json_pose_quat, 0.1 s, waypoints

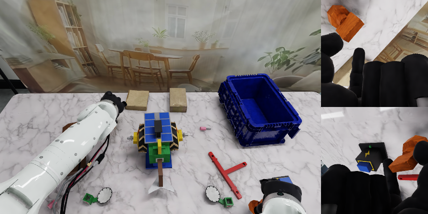R 267 -319 100, -1 11 -99, -68 73 9, 37, tips -22 -131 200, -8 -173 193, -30 -137 94, -13 -136 82, 2 -128 80. L 629 188 75, 4 20 -98, 100 3 5, 27, tips -33 149 185, -22 174 181, -29 139 86, -18 136 76, 1 130 70. Camera 86 -10 715, 68 0 -73, -1 -100 0
{"right": {"position": [0.267, -0.319, 0.100], "rotation": [0.013, -0.365, 0.930, 0.052], "gripper": 0.037, "thumb": [-0.022, -0.131, 0.200], "index": [-0.008, -0.173, 0.193], "middle": [-0.030, -0.137, 0.094], "ring": [-0.013, -0.136, 0.082], "little": [0.002, -0.128, 0.080]}, "left": {"position": [0.629, 0.188, 0.075], "rotation": [0.053, -0.692, -0.715, -0.086], "gripper": 0.027, "thumb": [-0.033, 0.149, 0.185], "index": [-0.022, 0.174, 0.181], "middle": [-0.029, 0.139, 0.086], "ring": [-0.018, 0.136, 0.076], "little": [0.001, 0.130, 0.070]}}

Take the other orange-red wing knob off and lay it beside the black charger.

{"right": {"position": [0.257, -0.335, 0.088], "rotation": [-0.006, -0.429, 0.903, -0.034], "gripper": 0.027, "thumb": [-0.023, -0.132, 0.200], "index": [-0.008, -0.174, 0.194]}, "left": {"rotation": [0.053, -0.693, -0.714, -0.084], "gripper": 0.031, "thumb": [-0.033, 0.150, 0.185], "index": [-0.022, 0.173, 0.181]}}
